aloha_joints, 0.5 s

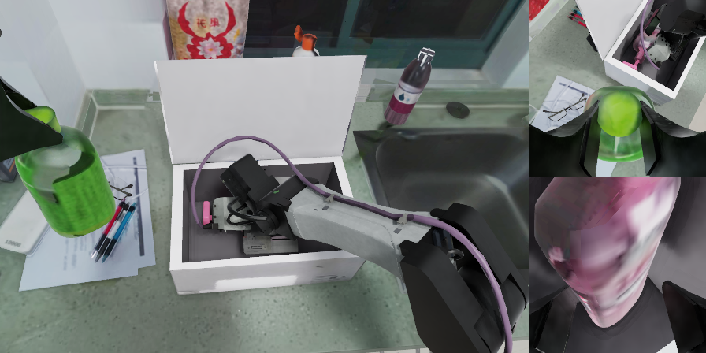R joints 40 113 77 -33 22 -55, 375 -111 63, 50 -8 -86, 87 3 50, 87. L joints 8 85 103 -66 54 40, 332 229 365, 50 -75 -43, -82 -57 3, 36. Camera 5 -5 715, 58 -8 -81, -4 -100 7
[0.132, 1.480, 1.800, -1.152, 0.942, 0.693, 0.42, 0.705, 1.967, 1.339, -0.579, 0.390, -0.953, 1.00]

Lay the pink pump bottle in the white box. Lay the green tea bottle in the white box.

[0.132, 1.480, 1.800, -1.152, 0.942, 0.693, 0.00, 0.675, 2.020, 1.521, -0.786, 0.344, -0.957, 1.00]
